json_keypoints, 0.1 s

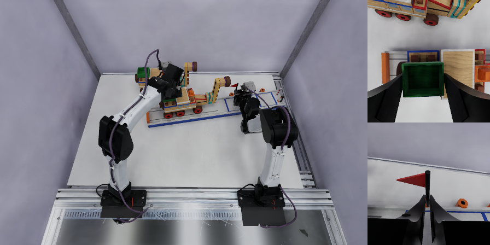R 528 -244 111, 99 16 1, 16 -99 2, 5. L 444 109 193, 69 11 -71, 18 -98 2, 67. Camera -173 15 960, 51 2 -86, 1 -100 -2
{"right": {"points": [409.7, -263.2, 109.2, 526.0, -231.2, 110.5, 530.1, -256.3, 110.9]}, "left": {"points": [361.0, 95.4, 277.9, 452.2, 65.6, 193.7, 436.5, 151.5, 191.5]}}

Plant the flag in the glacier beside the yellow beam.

{"right": {"points": [421.9, -260.4, 105.5, 538.6, -231.0, 103.0, 541.9, -250.8, 103.0]}, "left": {"points": [361.1, 95.5, 278.1, 452.3, 66.0, 193.9, 436.7, 151.4, 191.8]}}
